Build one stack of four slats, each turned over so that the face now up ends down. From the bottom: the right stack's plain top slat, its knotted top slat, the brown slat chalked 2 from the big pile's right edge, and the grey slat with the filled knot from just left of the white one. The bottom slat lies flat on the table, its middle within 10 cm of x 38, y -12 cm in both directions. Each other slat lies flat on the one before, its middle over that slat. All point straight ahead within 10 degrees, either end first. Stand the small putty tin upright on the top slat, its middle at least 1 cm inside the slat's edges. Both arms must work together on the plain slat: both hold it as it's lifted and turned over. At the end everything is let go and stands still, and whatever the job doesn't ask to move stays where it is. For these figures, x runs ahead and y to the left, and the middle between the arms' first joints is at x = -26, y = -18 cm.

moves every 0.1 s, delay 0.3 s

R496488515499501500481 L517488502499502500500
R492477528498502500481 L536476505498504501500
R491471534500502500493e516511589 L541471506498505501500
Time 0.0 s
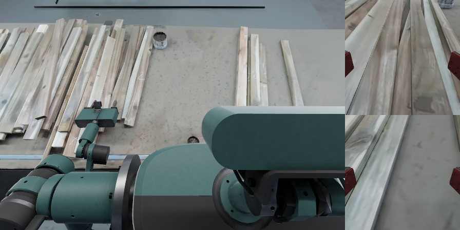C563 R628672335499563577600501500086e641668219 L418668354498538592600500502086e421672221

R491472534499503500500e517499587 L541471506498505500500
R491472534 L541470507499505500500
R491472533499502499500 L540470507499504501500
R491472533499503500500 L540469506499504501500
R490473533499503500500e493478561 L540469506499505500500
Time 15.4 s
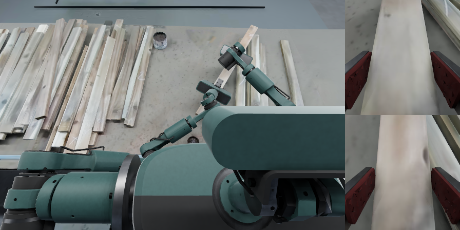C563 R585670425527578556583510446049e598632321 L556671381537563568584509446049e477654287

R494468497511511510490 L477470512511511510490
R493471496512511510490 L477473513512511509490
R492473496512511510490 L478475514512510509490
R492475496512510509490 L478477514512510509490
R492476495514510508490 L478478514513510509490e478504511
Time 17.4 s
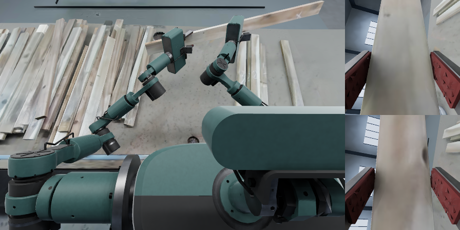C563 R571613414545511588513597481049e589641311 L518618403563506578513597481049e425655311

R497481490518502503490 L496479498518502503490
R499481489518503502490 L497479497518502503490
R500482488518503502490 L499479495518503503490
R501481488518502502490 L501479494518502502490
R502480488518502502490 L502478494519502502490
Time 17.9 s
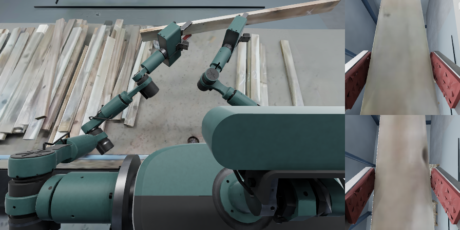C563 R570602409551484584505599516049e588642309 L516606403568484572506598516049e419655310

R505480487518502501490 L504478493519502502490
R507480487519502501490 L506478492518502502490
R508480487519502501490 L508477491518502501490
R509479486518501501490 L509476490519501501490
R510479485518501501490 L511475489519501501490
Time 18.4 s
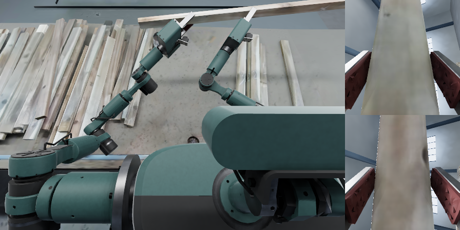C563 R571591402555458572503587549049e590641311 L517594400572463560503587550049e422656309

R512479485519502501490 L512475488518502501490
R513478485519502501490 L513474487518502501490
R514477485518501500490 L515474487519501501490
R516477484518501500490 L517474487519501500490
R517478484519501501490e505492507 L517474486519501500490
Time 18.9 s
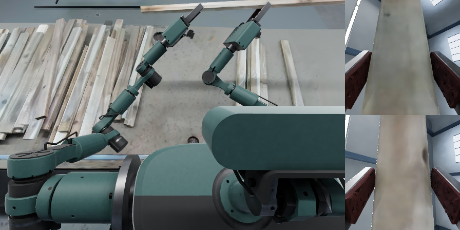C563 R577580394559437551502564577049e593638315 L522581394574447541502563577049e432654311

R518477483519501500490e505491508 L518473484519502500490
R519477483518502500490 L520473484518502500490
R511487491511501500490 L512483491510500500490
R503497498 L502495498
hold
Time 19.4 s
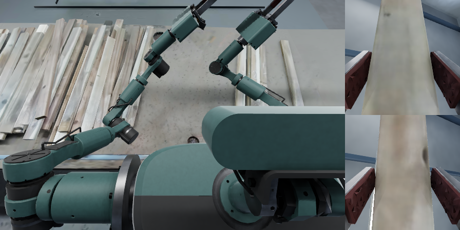C563 R585569385560424527504536593049e596633319 L530569387575437521504536593049e442647316

hold
hold
L500500500500500500538
L500500500500501500538
L500500500500500500529
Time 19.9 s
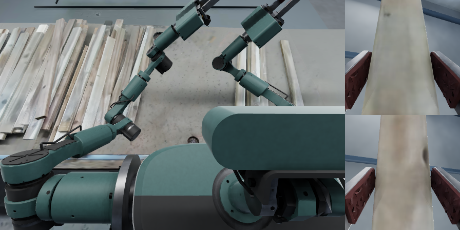C563 R588565383560422518504526597049e598631321 L533564385575436514503526597049e445644318

L500500500500500500511
hold
hold
hold
R498502502 L500506500496500501500
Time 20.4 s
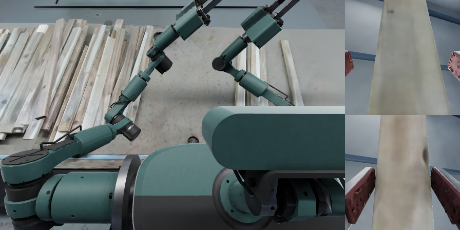C563 R588565383560422519505527596049e598631321 L533564385575436514504526596086e444644318

R497504504499499499490 L499512500492500501500
R497504505499499498490 L499515500491501500500
R498504504499500498490 L499513500493501500500
R498504503499500498490 L498512499489500500500
R498503503 L498513499484500499500
R499502502 L499511499489500499500
R498503502500499498490 L499508499489500499500
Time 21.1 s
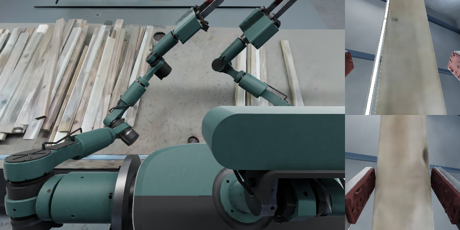C563 R587567385558421520505528596049e597632320 L533569385575438523505540592086e442649315

R497504503 L498507500484500498500
R498504504499499498490 L498508500482500498500
R498504504499499498490e499506496 L497507499481500498500
R497505504499498498490e498506496 L497507499482500498500
R498505505 L498506499482500498500
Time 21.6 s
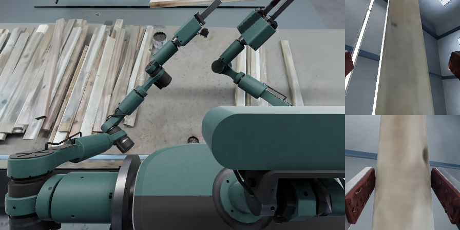C563 R585569386555419522504528596049e597632320 L532574384574445539507563577086e438654311

R497504504500498498490 L498506499482500498500
R497504504500498498490 L498506499482500498500
R497505504499498498490 L498505499482500498500
R498505503499498498490 L498505498482499497500
R498504503500498498490 L500504498482499497500
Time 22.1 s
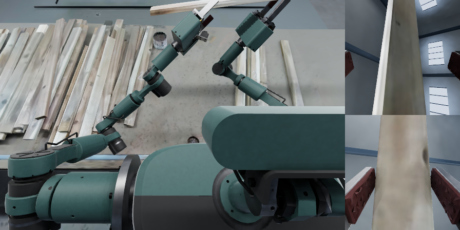C563 R584571389551418524501529596049e597634319 L530578384572459556510586550086e432655311

R498505504500498499490 L501504498482500497500e507492507
R497505504499497499490 L503503498482500497500
R497504504499497498490 L506503499482500497500
R497504503500497498490 L508502499482500497500
R498505503500497499490 L509501499482500497500
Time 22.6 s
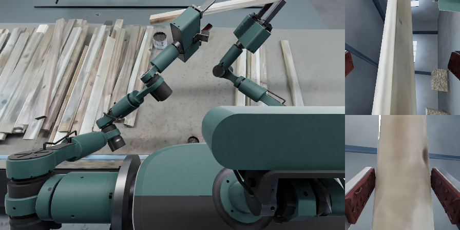C563 R583574391548417527499530595049e598635318 L530581384569476568514597520086e433652314

R498505504500497499490 L511500499483500497500e534491499
R497505504499497498490 L512500499483500496500e538490497
R497504503499497498490 L514500499482499495500
R498505503500497499490 L515500500483499496500
R498503502 L509498500490500498500
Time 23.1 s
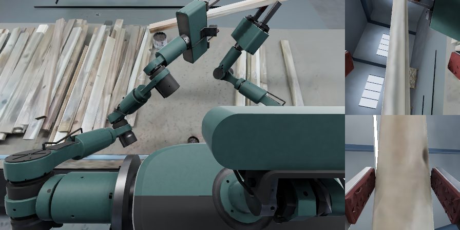C563 R581576393544416531493531595049e599637318 L535582382569498572521596483086e447645317

R498502501500498499490 L508498501491500498500
R498504502500497499490 L512500502486500497500
R498503502e499506496 L511499500489500497500
R499503502499498499490e500506496 L511498500490500497500
R498504502499497499490 L512499503487500496500
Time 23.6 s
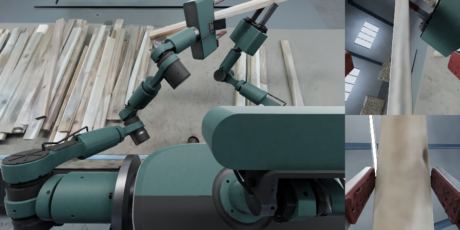C563 R579578394540415533489532594049e600639317 L541583384568514572527587458086e460638317

R498503502500497499490 L511498502490500497500
R499503502500497499490 L511498502489500497500
R498504502500497499490 L513498503487499496500
R498503502 L511497502490499497500
R498503502500497499490 L511498502489500496500
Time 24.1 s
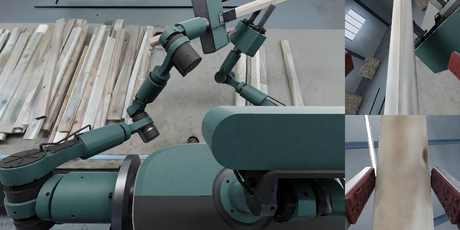C563 R578580395537414536485533593049e601641316 L547582384569525568532574441086e469630316

R498503502500496499490 L513499504486500495500
R498503501 L510498503489500497500
R499503502500497499490 L510498503490500496500
R498504502500495499490 L512498504487499494500
R498503501500497499490 L509499503490499496500
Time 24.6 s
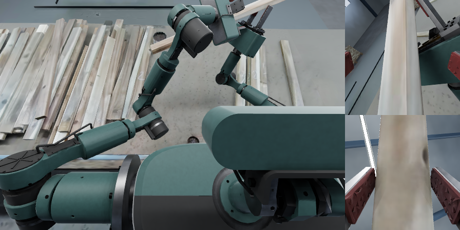C563 R577582397533414538480533592049e602642315 L553583387570535562537556426086e476621316

R498504502499497499490 L509498504489500496500e498483506
R498505503499495499490 L511500506484499494500e497478508
R499503501 L506497504491499496500
R499503501500497500490 L506498504491500496500
R497504502500495500490 L508501506486500493500
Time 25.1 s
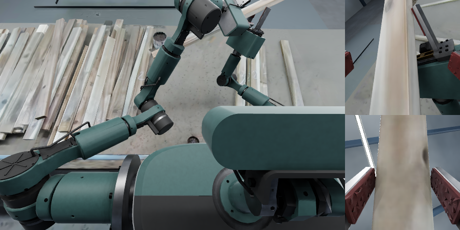C563 R576584398529414541474534590049e604643315 L558583389573543553542533415086e479612316

R498503502 L505499503491500496500
R499503501500497499490 L504500503491499496500
R498504502500495499490 L505502506486499493500
R499503501 L504501504491500495500e492493507
R499502501500498499490 L502501502493499495500e492498506
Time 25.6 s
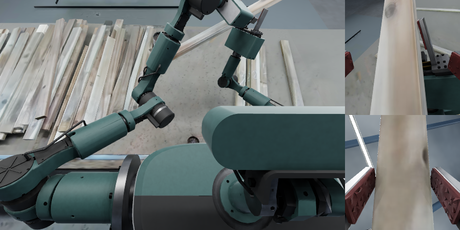C563 R575585399526414543467534588049e606645314 L561583391576546545545511412086e478605318

R498503502500496499490 L502505503490499494500
R498503501500496500490e500504497 L502506503490499495500
R498503501500497500490e499504497 L501505502491499495500
R499503501500497500490 L500505501492499495500
R499502501500497500490 L500504501493500496500
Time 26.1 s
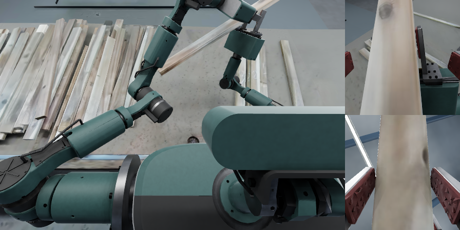C563 R574587400522413545462535586049e608645314 L563585393581546537546491412086e477602319

R499502501500497500490 L500504501494500496500e493503504
L500503500495499497500e493505504
R499502500500498499490 L500502500498499498500
R499502500 L500503500499498499500
R500502501500498500490 L500504500498498499500
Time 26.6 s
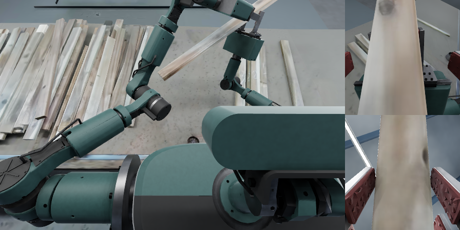C563 R573588400518413546457535583049e609647313 L563587394584544532546473416086e475602320

R499502501500497500490 L500504500499498499500
L500503500499498499500
R499501500500498500490 L501503499499498499500
R499502501500497500490 L500503500499498499500
R499502501500497500490 L500504500499498500500e497506502
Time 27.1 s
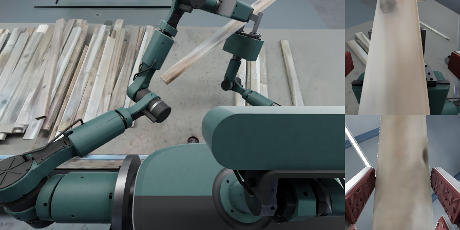C563 R572589401516413547454536581049e610647313 L563589394584543534548469418086e475606320

R499502500 L500504500499498500500e496506502
R499502500500498499490 L500504500499498499500
R499501501500497499490 L500503500499498499500
R499501501 L500503500499498499500
hold
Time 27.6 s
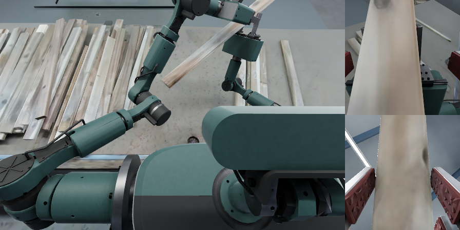C563 R572590401513413548450536579049e611648313 L564591393583543536551468420086e475608319

hold
hold
hold
L500500500500500500460
L500500500500500500460
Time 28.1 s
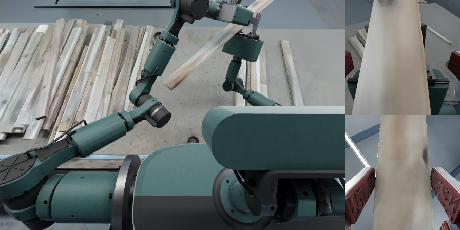C563 R572591401512413548449536578049e612648313 L563592394583542537552466422086e476610319

L500500500500500500460
L500500500500500500460
L501500499500500500460
L500500500500500500460
L500500500500500500460
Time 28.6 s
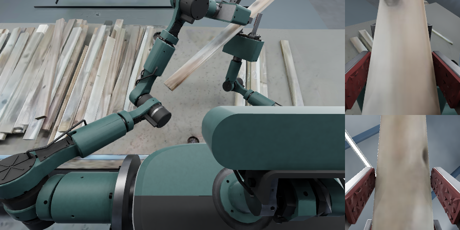C563 R572591401512413548448535578049e612648313 L562592394582542538553466422049e475610319

hold
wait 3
R501500500500500500527
R500500500500500500527
R500501500500499500520
hold
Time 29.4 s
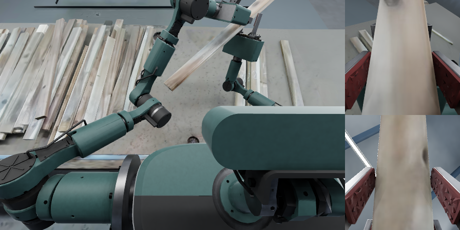C563 R572591401512413548448536578052e612648313 L562592394582542538553466422049e476610319

hold
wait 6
L495489502
L489477503
L488472503
L488473503
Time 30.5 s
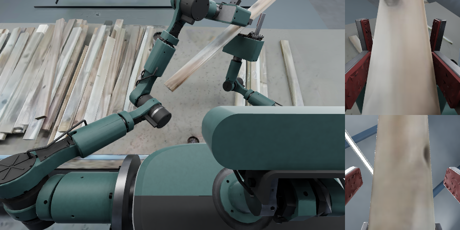C563 R572590401512413548448536578075e612648313 L562592394582543537553466422049e475610319

L493484502
L498496501
L500500499
L500500499
hold
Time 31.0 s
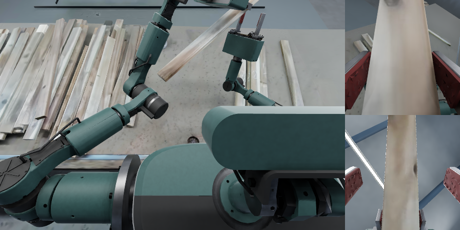C563 R572590401512413548448536578075e612648313 L558581395582543538553466422049e473602322

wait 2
Re499500500
R502500501500501501500e499500500
R505500502499503501500e500500500
R508500503498505500500e502501500
R511500504497506501500e502501500
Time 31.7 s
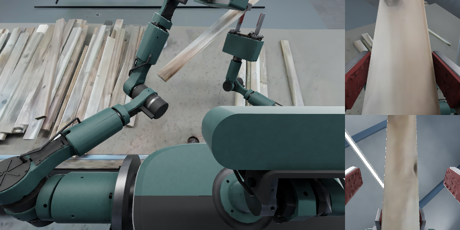C563 R572590401511413547449536578075e612648313 L558582395582543537553466422049e473602322

R513501504496508501500e501501500
R515501505496509501500e501501500
R517502506495510501500e501500500
R518503507494511501500e502501500
R521503507494512501500e502501500
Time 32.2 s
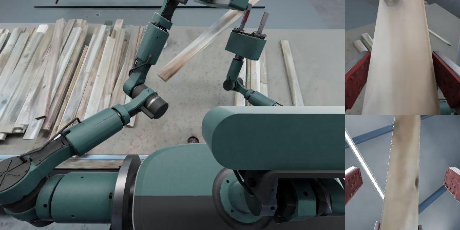C563 R576590402518415550457539582075e612648313 L558582395582543537553466422049e473602322

R523504507492513501500e503501499
R524506508491513501500e503502499
R525507509490513501500e503501499
R526508508489514500500e503501499
R527510508488515500500e503501499
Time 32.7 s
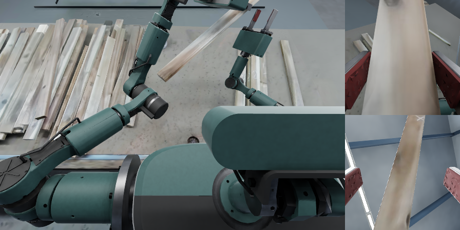C563 R587591406531422555476549584075e613648313 L558582395582543537553466422049e473602322

R528512508487515500500e503501500
R528513508485514500500e504502499
R528515508484514500500e504502499
R528516508483513500500e503501499
R528518507482513499500e504502499
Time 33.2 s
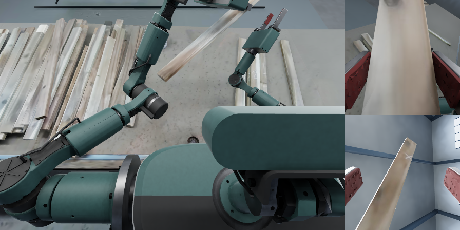C563 R602597411548436560499568573075e615649313 L558582395582543537553466422049e473602322

R527520507481512499500e504501499
R526521506480511499500e504502499
R525523505479510499500e504502499
R524525505478509498500e504502499
R523526505477508498500e504502499
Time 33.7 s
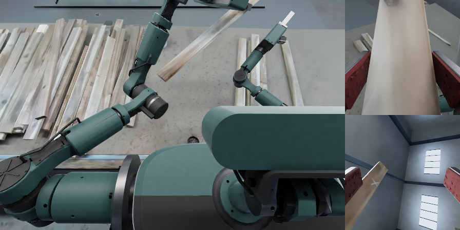C563 R617606416562457565516589543075e617649312 L558582395582543537553466422049e473602322

R521526504477506498500e504501499
R518527503476505498500e504502499
R516528503476503498500e503501499
R514528502476501498500e504502498
R513528501476500497500e504502499
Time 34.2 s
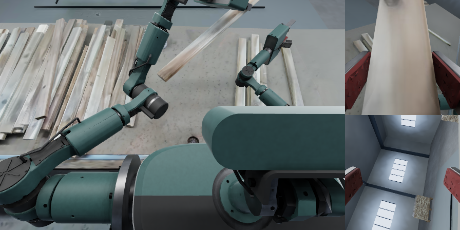C563 R630620418572484568525597497075e620650311 L558582395582543537553466422049e473602322

R510529501476499497500e504501499
R507529500476497498500e504501499
R505528499477495498500e505502498
R504526499478494497500e505502498
R502526498478492497500e504502498
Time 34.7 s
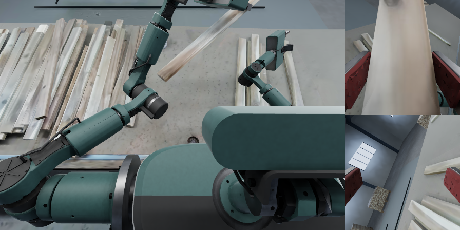C563 R636636419572512569531583453075e622651311 L558582395582543537553466422049e473602322

R499525498479491498500e504502498
R497524498480490498500e503501499
R496523497481489498500e504502499
R495521497482488498500e504501499
R493519497483487498500e503501499
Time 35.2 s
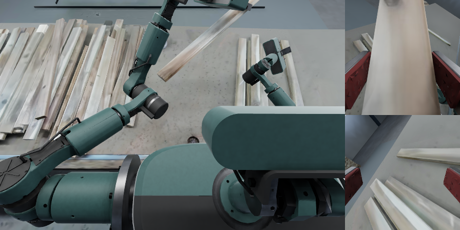C563 R637651419563537568544554429075e624652310 L558582395582543537553466422049e473602322

R492518496485487498500e503502498
R491517496486487498500e504502498
R490515496487486498500e504501499
R490513496488486498500e503502498
R489512496489486498500e503501499
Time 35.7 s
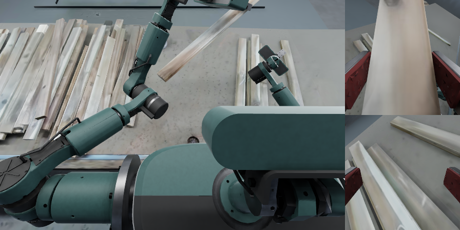C563 R633662417549557566564527429075e626653309 L558582395582543537553466422049e473602322

R489510496490486499500e503501498
R490509496492486499500e503502498
R490508496493487499500e503502498
R490507495493488499500e502501499
R490505496494488499500e502501499
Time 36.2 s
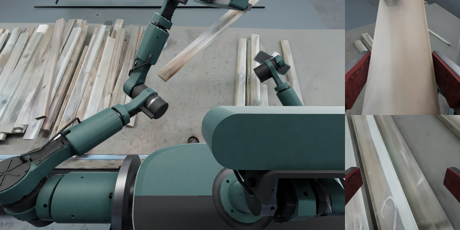C563 R627668415534569564583510445075e627653309 L558582395582543537553466422049e473602322

R491504497496489499500e502501499
R492503497497491499500e502501499
R493503497497492499500e501500499
R494503497497492500500e501500500
R495502498498493500500e501500500
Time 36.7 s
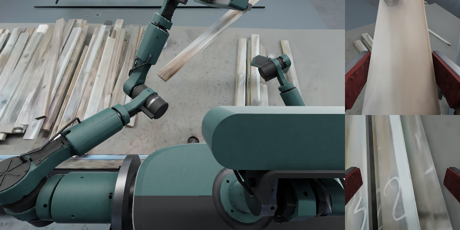C563 R622671413522575562593503463075e628654308 L558582395582543537553466422049e473602322

R496501499498495500500e500500500
R497501499499497500500e500500500
Re501500500
Re500500500
hold
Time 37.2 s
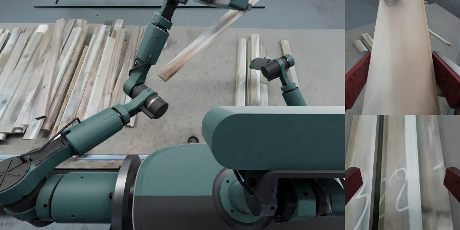C563 R619673411514578561597500477075e629654308 L558582395582543537553466422049e473602322

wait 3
L497508505499498501490e498502501
L487530515497493505490e495512502
L473557526494486510490e491524503
L461581531493480514490e486536502
L452595530493476516490e483547499
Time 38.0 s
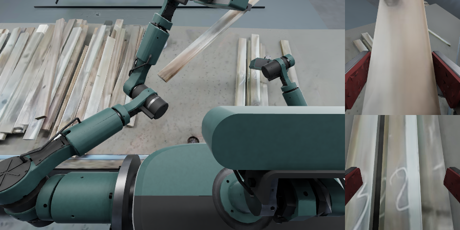C563 R619673411514578561597500477075e629654308 L557584396581544539555466424049e472605322

L447603522494475517490e481553494
L447603510497476517490e480557488
L451598497500477515490e480558481
L458587486502480513490e481554477
L469574477503485511490e483547475
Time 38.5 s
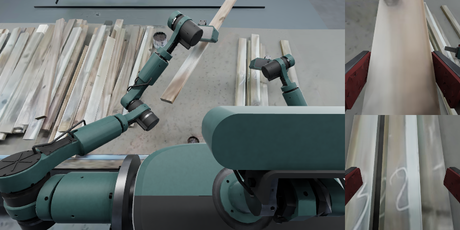C563 R619673411514578561597500477075e629654308 L533630410544567559589479459049e464625321

L479557475503489508490e486538476
L487541477503493505490e489528480
L493523485503497503490e493517487
L497509494e497507495
hold
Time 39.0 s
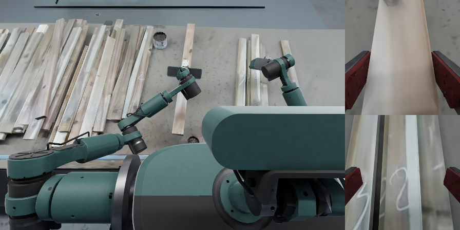C563 R619673411514578561597500477075e629654308 L515670401510570571599498488049e455650310

hold
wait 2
R500505501499500500494 L500506500
R501509502499500500494 L500512500
R501510502 L500513500
R501509502 L500512500e507506489
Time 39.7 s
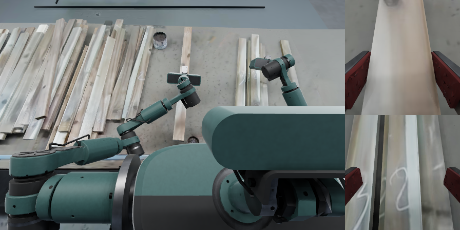C563 R619673411514578561597500477075e629654308 L514674399507569572599500490049e454653307

R500508502 L500511500e509507488
R500507502 L501511499
R501507502 L500509500
R500505501 L500505500
R500504501 L500505500
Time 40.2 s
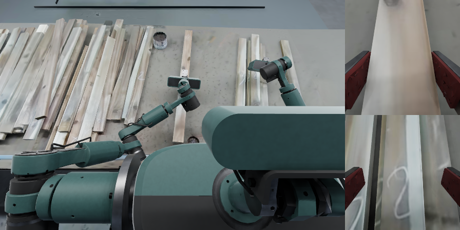C563 R619678413513579560597500478070e629655307 L514680398507569572599501489049e455656303

R500504502 L500506500e506503493
R500505501 L500506500499500499490e507503492
R501504501 L500506500
R501504501 L500506500
R500504501 L500505500
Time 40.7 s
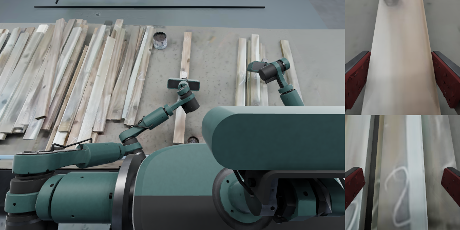C563 R619680413513579560597500478070e629655307 L514684398507569572599500490049e456658301

R500503501 L500504500
R500502501 L500504500
R500502500 L500503500
R500503500 L500503500e505501496
R500503501 L500503500e505501495
